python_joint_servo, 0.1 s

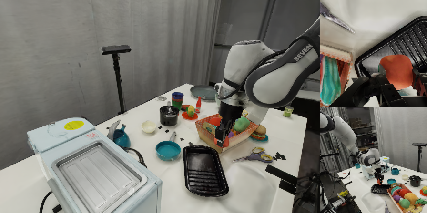R joints 2 14 -1 -138 -3 153 3, 502 7 158, 2 -2 -100, -1 100 -2, 38. Camera 365 543 561, 56 -68 -47, -77 -64 2
arm.servo_j([0.039, 0.241, -0.021, -2.405, -0.046, 2.673, 0.057])
arm.gripper.move(0.038)

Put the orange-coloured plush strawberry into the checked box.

arm.servo_j([-0.035, 0.190, -0.041, -2.373, 0.015, 2.569, -0.038])
arm.gripper.move(0.000)
